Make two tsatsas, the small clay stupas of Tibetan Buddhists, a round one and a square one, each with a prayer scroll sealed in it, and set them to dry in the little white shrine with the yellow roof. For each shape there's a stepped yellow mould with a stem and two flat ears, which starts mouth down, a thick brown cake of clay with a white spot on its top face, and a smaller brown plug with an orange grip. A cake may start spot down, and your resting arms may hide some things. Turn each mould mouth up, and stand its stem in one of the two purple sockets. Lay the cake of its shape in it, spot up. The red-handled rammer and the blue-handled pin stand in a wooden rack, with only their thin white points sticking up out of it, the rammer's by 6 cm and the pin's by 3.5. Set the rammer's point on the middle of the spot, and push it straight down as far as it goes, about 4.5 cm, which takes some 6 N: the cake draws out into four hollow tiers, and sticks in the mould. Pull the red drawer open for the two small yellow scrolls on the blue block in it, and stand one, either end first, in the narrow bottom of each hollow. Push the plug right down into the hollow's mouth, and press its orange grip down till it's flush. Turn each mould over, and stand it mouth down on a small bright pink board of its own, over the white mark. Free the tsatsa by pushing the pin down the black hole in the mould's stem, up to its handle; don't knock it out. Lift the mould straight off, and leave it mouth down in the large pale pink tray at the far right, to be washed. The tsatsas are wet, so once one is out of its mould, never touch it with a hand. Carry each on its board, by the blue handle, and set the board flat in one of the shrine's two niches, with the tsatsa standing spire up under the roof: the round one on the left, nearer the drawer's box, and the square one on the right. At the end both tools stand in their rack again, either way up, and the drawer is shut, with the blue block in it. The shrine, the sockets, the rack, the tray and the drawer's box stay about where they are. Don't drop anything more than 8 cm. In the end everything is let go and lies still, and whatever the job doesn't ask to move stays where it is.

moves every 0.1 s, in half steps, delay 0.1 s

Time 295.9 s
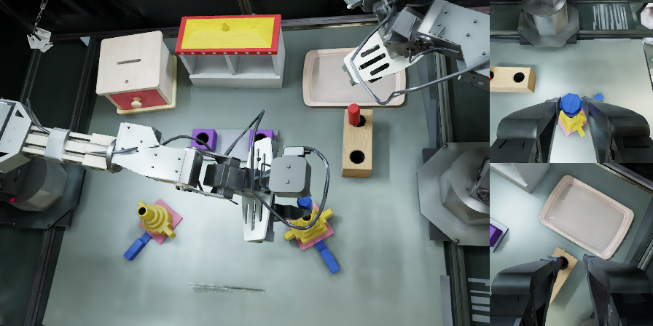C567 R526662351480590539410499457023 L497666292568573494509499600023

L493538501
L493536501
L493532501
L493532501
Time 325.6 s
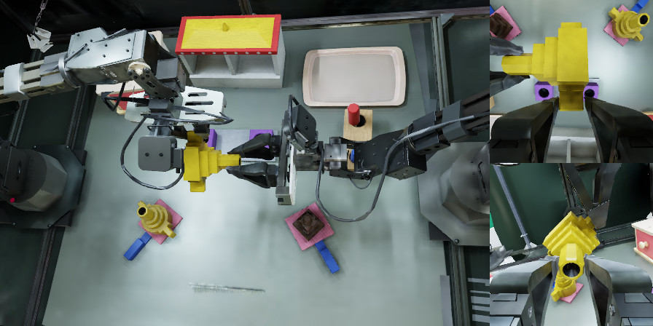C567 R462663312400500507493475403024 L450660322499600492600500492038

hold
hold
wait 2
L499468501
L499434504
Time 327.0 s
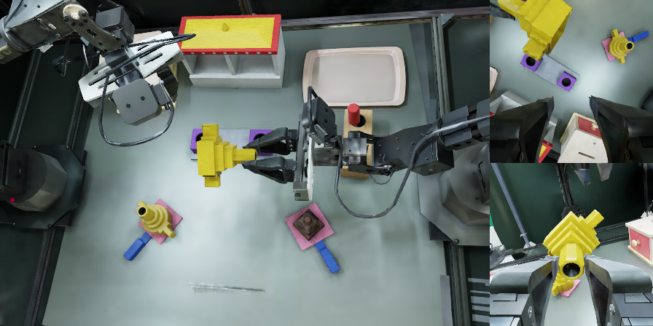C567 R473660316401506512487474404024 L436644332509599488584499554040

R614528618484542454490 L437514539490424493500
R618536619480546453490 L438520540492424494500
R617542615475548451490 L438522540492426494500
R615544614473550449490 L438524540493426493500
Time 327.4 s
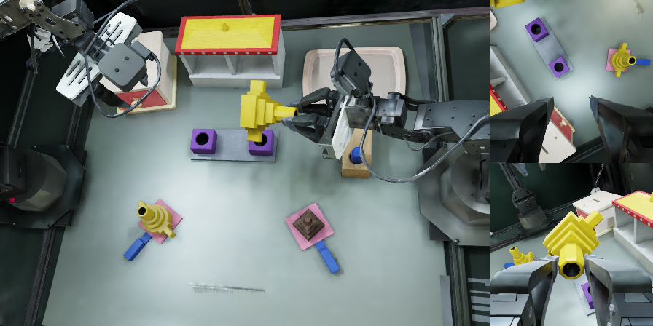C567 R493664337412533535456473415024 L425646338520598490549499587040

R607538608467550449490 L438526543494424491500
R601534602464550448490 L440528544497424491500
R595534592460548450490 L440530544497426491500
R588534585457546450490 L440532544499426493500
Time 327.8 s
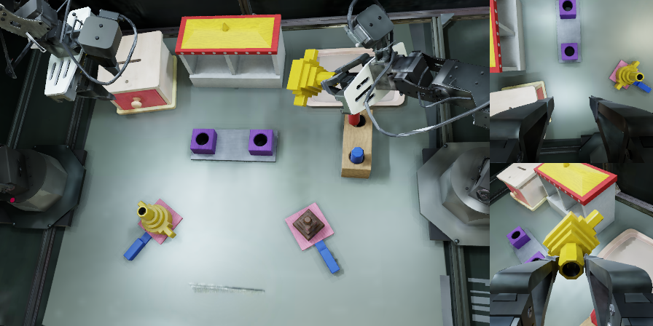C567 R511669354440564547425476438024 L413648345530595499503500600040

R582538579450542451490 L440534544500424492500
R577538573447540454490 L443534544502424493500
R572542566443538455490 L443536544503426494500
R567544561441534457490 L444538546504426496500
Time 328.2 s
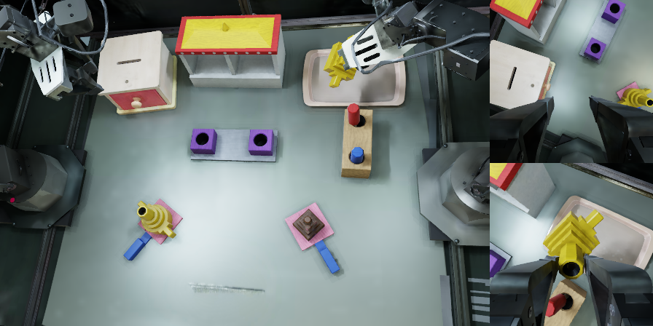C567 R524676367473590534408486464024 L403652352533593515455502589040

R560550551440530458490 L447540543506426497500
R553554543438528459490 L450542540507426496500
R533562526458518474490 L461540532507438499500
R520570512478510485490 L474536525507452502500
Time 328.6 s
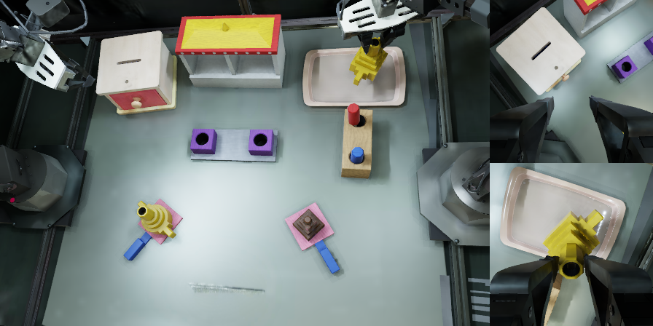C567 R533685375498600504402499481024 L393656359527590533419504558040

R510546504492506494490 L487528515506474506500
R507524499494504497490 L497518508504492507500
R510514493494504497490 L500514506501500507500
R510512493494502497490 L503514503501502507500
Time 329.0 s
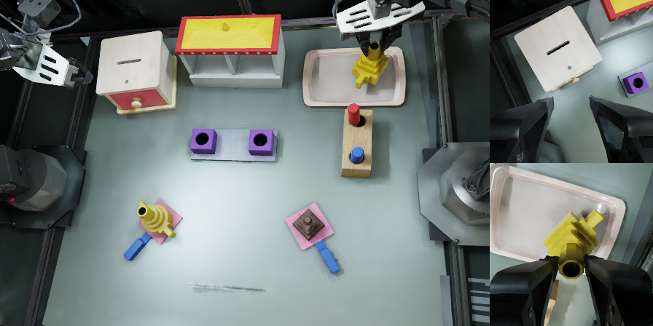C567 R532689376499600503402499482024 L391658360524590537413503549040

R510510493494502497490 L503516503501502507500
R510510493494504497490 L501514504500502508500
R510508493 L503512503
R507506496 L503508503
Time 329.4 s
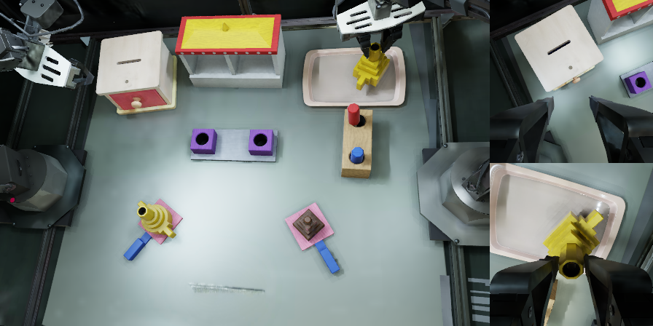C567 R533690376500600501401500483024 L391659360522590537413501549040

R503502497 L501504501
hold
hold
hold
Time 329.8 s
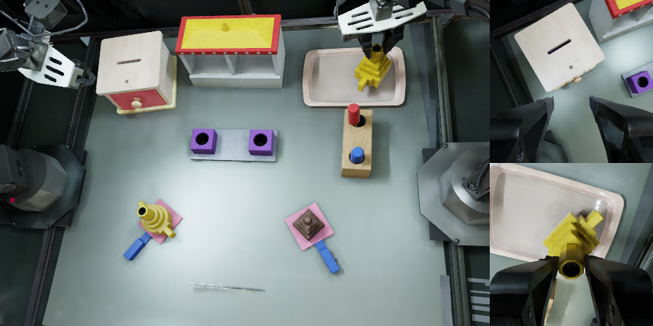C567 R534691375500600500401500484024 L392660360521590537413500549040

hold
R501502499497502500490
R501508501
R499514501
R499516501
R499518501
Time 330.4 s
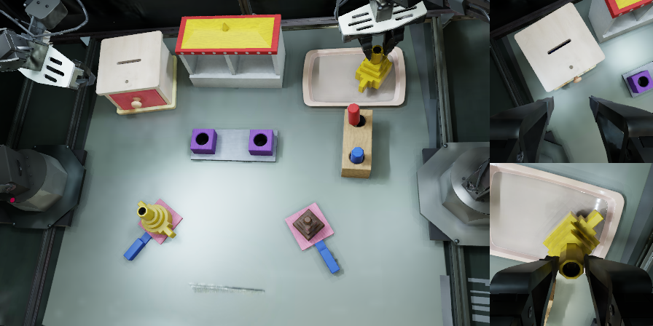C567 R534692375500600499401500485024 L391660360521590537413500549040

R499516501
R499516501
R500516500
R499514501
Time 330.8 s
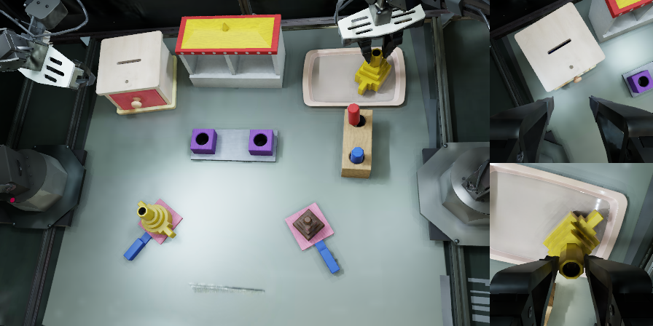C567 R534695375500600499401500485024 L391660360521590537413500549040

R499512501
R500508500
R499504499
hold
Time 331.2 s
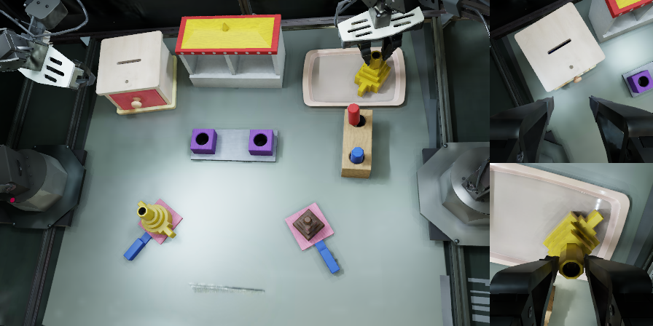C567 R534697375500600499401500485024 L391660360521590537413500549040

hold
R499500501500500500521
R500500500500500500521
R499500501500500500515
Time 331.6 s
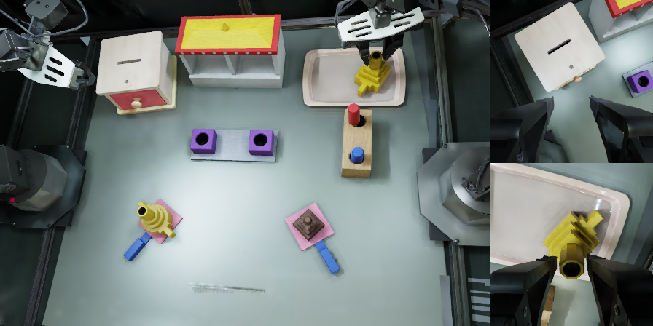C567 R534697375500600499401500485042 L391660360521590537413500549040

hold
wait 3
R496488504503500503500
R493476510506500503500
R496468510506500503500
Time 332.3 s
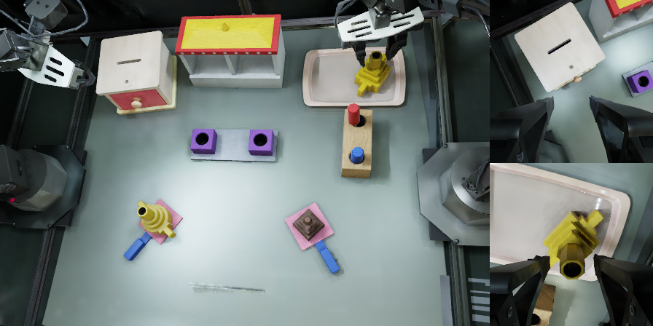C567 R534697375500600499401500485044 L391660360521590537413500549040

R496460510506500503500
R499454504
R500450503503500500500
R501456501
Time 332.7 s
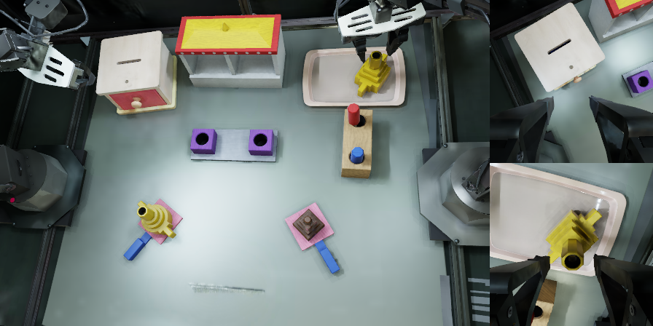C567 R534691375500600499401500485044 L391660360521590537413500549040

R500466500500500500500
R471466484506488503500
R440462469511476503500
R401458446515462505500
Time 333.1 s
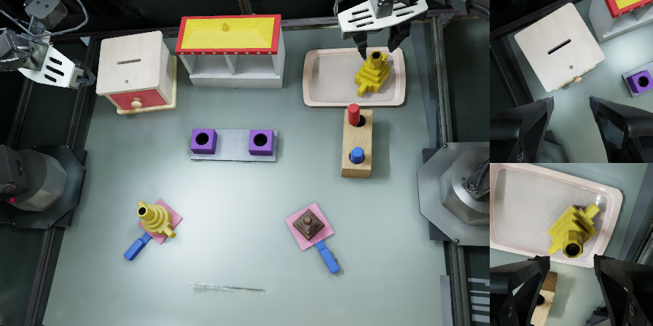C567 R531687373500600500402500481044 L391660360521590537413500549040

R377460430517456506500
R366464424518454507500
R363466424520454509500
R363468421518454510500
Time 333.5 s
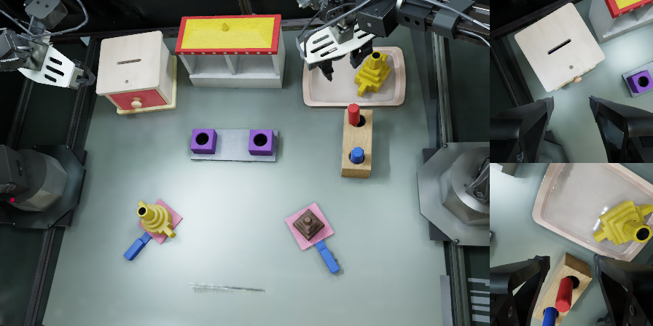C567 R509683359497600508410500456044 L391660360521590537413500549040

R363472421517456512500
R363478421514456512500
R361480423514456512500
R361482420514456512500
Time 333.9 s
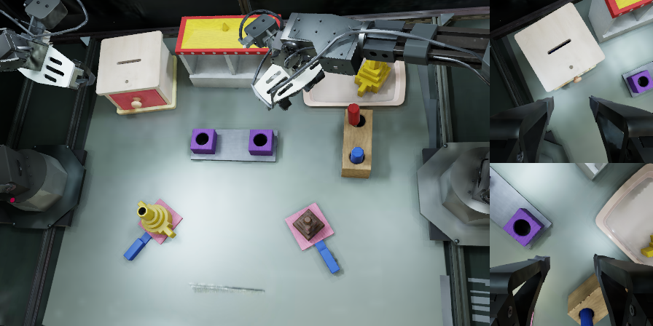C567 R486679345488598513425500434044 L391660360521590537413500549040

R360482418514456514500
R359482417512456516500
R360482418511456517500
R359482414511454517500
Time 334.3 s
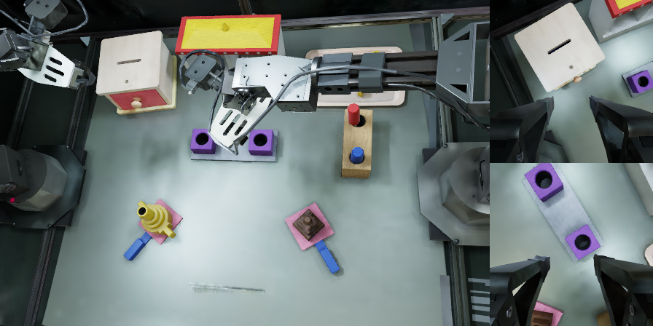C567 R463679331478596515444500417044 L391660360521590537413500549040

R359482414510454519500
R360482413507452519500
R359484411507452519500
R360484410504452521500
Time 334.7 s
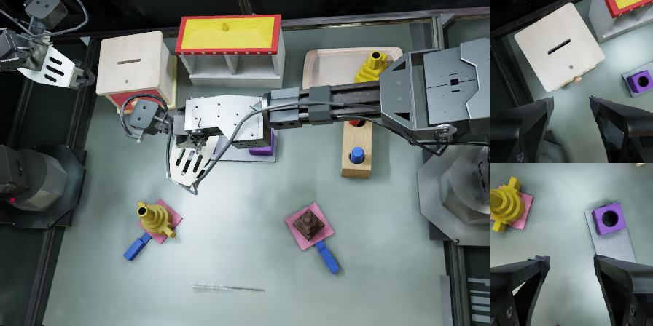C567 R439679317466593511469500405044 L391660360521590537413500549040

R362484408504452524500
R369492413502448526500
R376498417501446524500
R420520443500464517500
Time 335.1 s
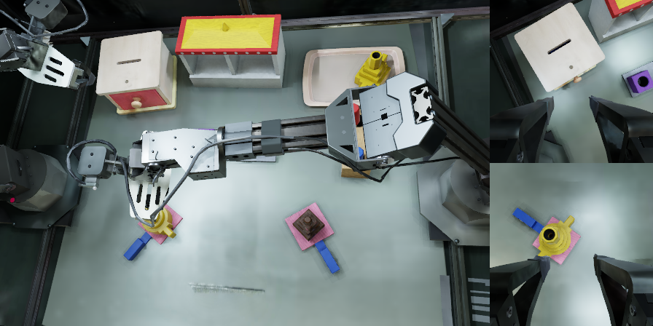C567 R417682303455589500500500400044 L391660360521590537413500549040

R462534470498484513500
R486514486498494510500
R493498490501496507500
R497486494
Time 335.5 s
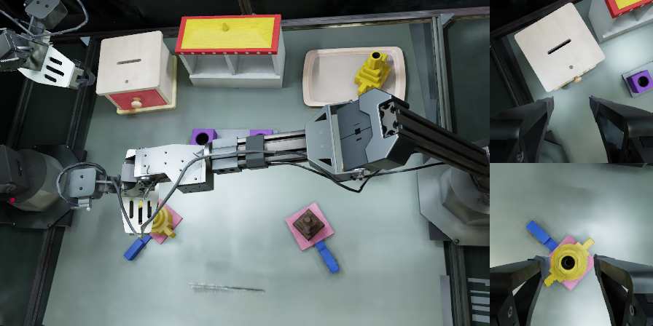C567 R412688300451587496506499400044 L391660360521590537413500549040

R499484493
R499484493
R499486493
R499482493
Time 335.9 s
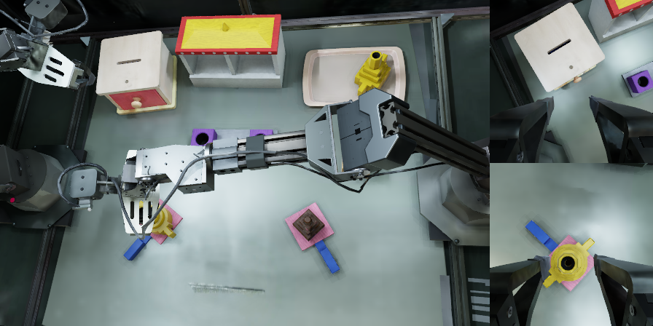C567 R412688300451587497506500400044 L392660360521590537413500549040

R499484493
R500482494
R500486497
R500486500
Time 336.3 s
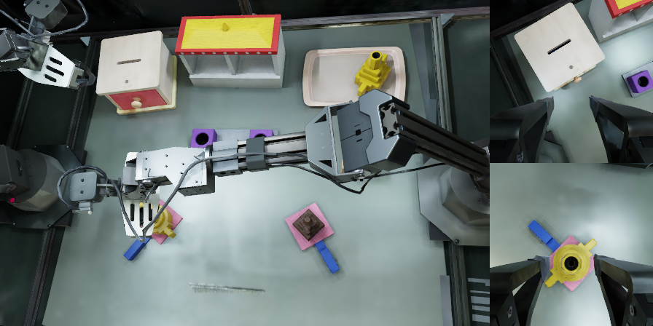C567 R412688299451587496507500400044 L392660360521590537413500549040

R499488501
R500496500
hold
hold
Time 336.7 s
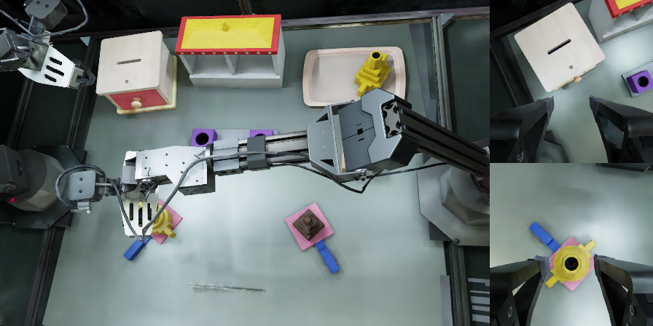C567 R412687299450587496507500400044 L392660360521590537413500549040

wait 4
R500506500500508500500
R501512501500514500500
R501526499499510499500
R500532497
R501528499
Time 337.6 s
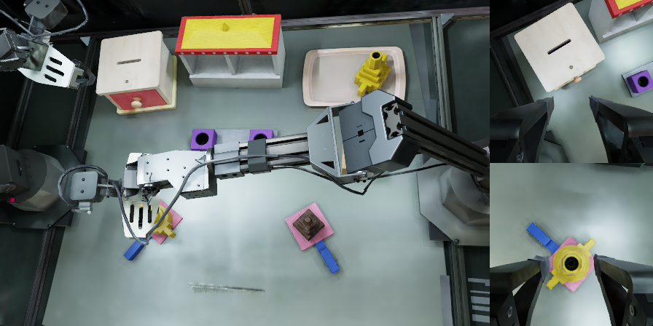C567 R412689299450586499503500400044 L392660360521590537413500549040

R501530501
R501530501
R501532501
R501534501
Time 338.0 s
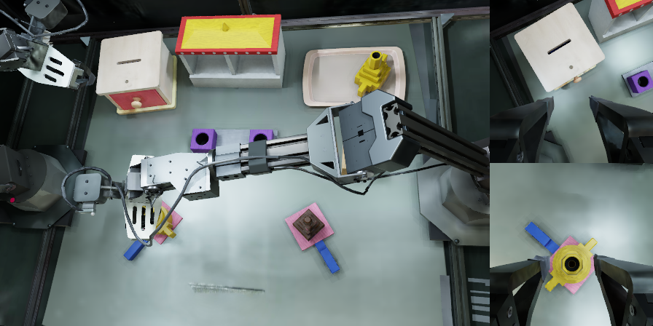C567 R412691299449586499503500400044 L392660360521590537413500549040

R501532501
R501534501
R501538501
R501534501
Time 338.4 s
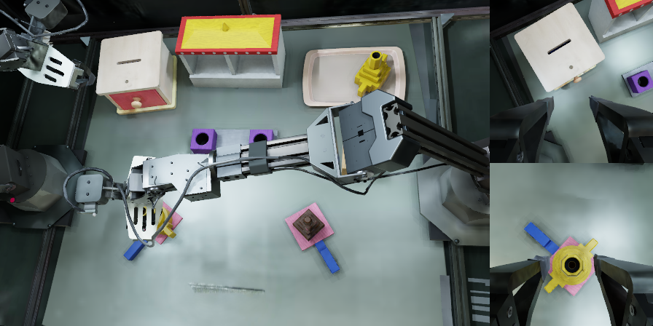C567 R411692299448585499503500400044 L392660360521590537413500549040

R504534501
R504536501499502496500
R504534501
R504530499
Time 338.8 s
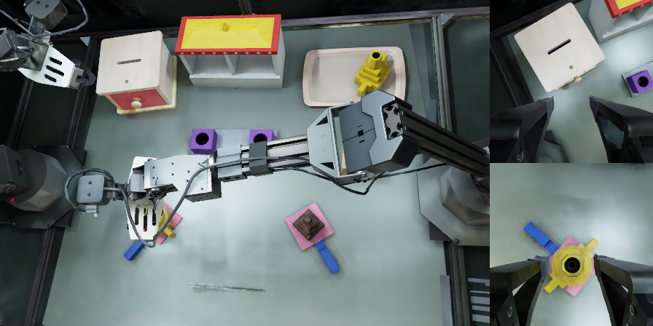C567 R411693299448585499503500400044 L392660360521590537413500549040

R504526501
R501524501
R501516501
R501510501
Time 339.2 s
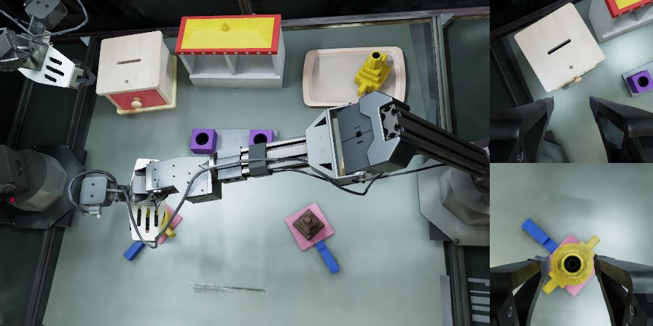C567 R412695299449586499502500400044 L392660360521590537413500549040

hold
hold
R500502500500500497469
R500500503501500499469
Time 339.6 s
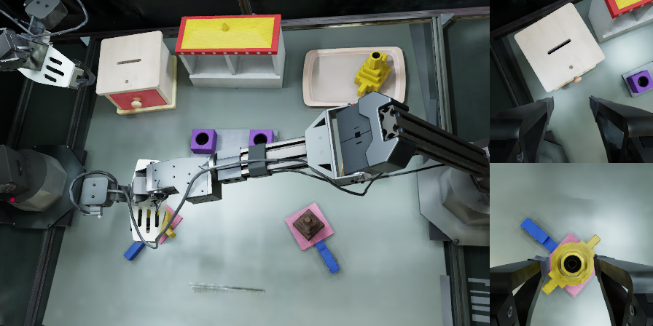C567 R412696299450587499502500400032 L392660360521590537413500549040

R497496500500500500481
R496492499499500501489
R496492499500500503489
R497492500500500503489
R497494500
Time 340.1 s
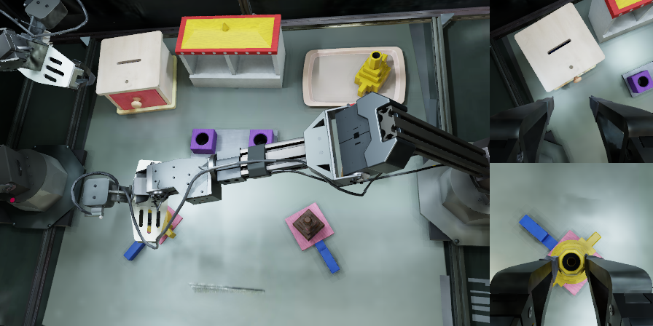C567 R412697299450587499502500400024 L391660360521590537413500549040

R499494501
R499494501
R500496500
R499494499
hold
R499496501
R499496499
R499496501
R500496500
R499496501
R499496501
R500496500
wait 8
R496480499500500503490
R492464500500500506490
R490464501
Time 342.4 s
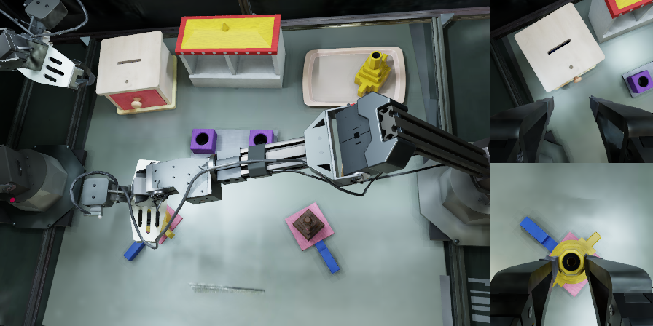C567 R412695299449586499502500400024 L392660360521590537413500549040

R494472500
R496478501
R499478499
R499474499
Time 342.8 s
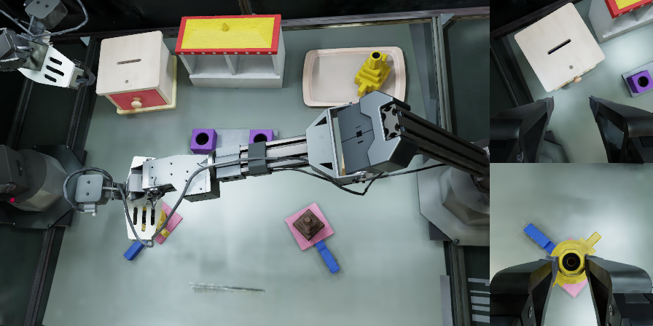C567 R411691299448586499502500400024 L392660360521590537413500549040

R499472499
R499468501
R499466501
R501468501
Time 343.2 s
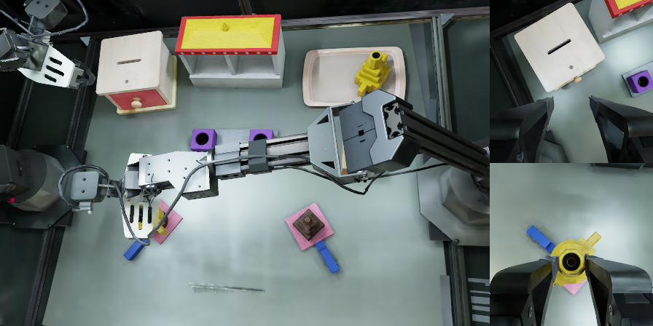C567 R411687299448586499502500400024 L392660360521590537413500549040

R501472499500500497490
R503472500
R503474497500500494490
R503466497
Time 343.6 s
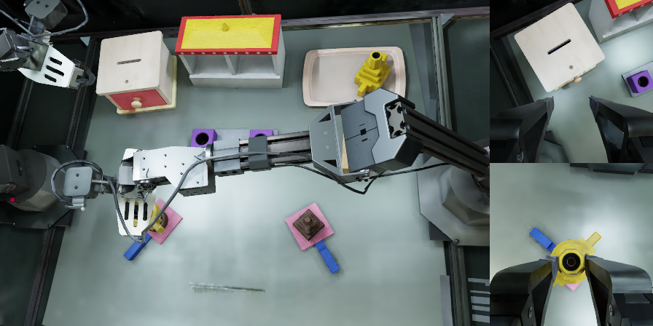C567 R412682299449586499501500400024 L392660360521590537413500549040

R500456500
R500476497
R500496497
R499510499
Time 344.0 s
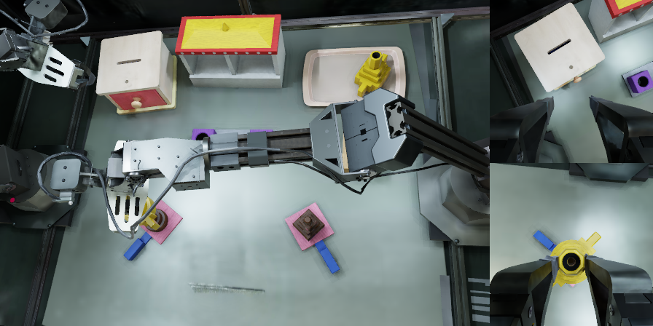C567 R412675300450586500501500400024 L392660360521590537413500549040

R499512499
R499514496
R500518497
R500516497
